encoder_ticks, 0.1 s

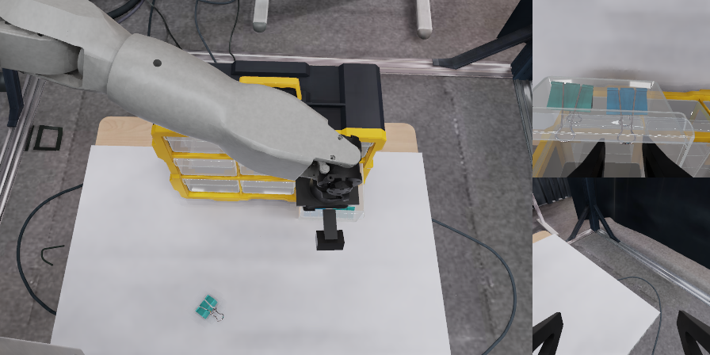R joints 31 -4 -2 127 -4 -27 1, 440 -236 230, 93 2 -37, 2 -100 0, 89. L joints 65 35 -91 -93 -26 23 79, 560 75 189, 9 12 -99, -77 63 0, 29. Camera 293 -88 948, 26 31 -91, 76 -65 0
2404,2008,2027,3489,2008,1738,2060,89,2792,2443,1016,990,1756,2313,2949,29

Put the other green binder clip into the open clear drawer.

2404,2008,2027,3489,2008,1738,2060,90,2809,2454,1025,959,1763,2324,2981,28
